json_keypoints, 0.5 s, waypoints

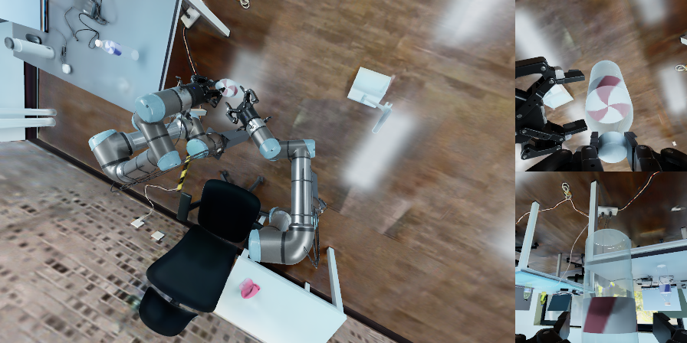R 386 255 1073, 28 88 -38, -95 30 0, 88. L 393 290 1161, 41 -12 -90, 29 96 0, 31. Camera 493 -72 1954, -36 7 -93, 49 -83 -25
{"right": {"points": [352.5, 148.9, 1118.7, 437.0, 239.0, 1073.5, 334.3, 271.0, 1073.3]}, "left": {"points": [343.6, 304.9, 1269.4, 400.5, 314.5, 1161.1, 385.4, 265.5, 1160.9]}}

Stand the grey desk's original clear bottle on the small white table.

{"right": {"points": [352.4, 148.8, 1119.0, 436.5, 238.8, 1073.4, 334.2, 270.7, 1073.4]}, "left": {"points": [337.6, 285.7, 1269.4, 389.4, 280.5, 1160.8, 383.5, 261.4, 1160.7]}}
